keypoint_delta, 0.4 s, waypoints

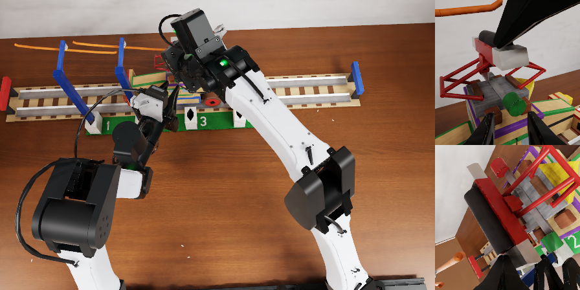R -98 678 469, -47 70 53, 49 71 -50, 0. L -111 737 441, 39 -3 92, 92 0 -39, 26. Camera 899, 0 93 37, 100 0 0

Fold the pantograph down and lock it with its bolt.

R502519502505508495506506494 L503500501505499497498499502
